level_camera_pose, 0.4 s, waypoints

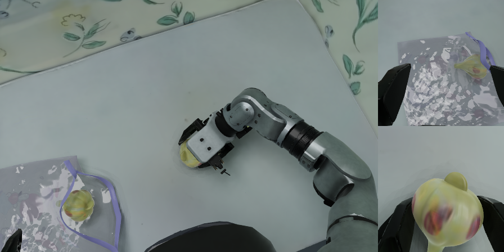R 7 686 176, -58 76 -30, -64 -20 74, 57. L -301 537 8, 2 60 80, 100 -5 2, 82. Camera 713, 0 95 32, 100 0 0
R502672294442576470436480574057 L425634252502560580600495502082

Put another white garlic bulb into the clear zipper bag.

R503664295443576470436481574049
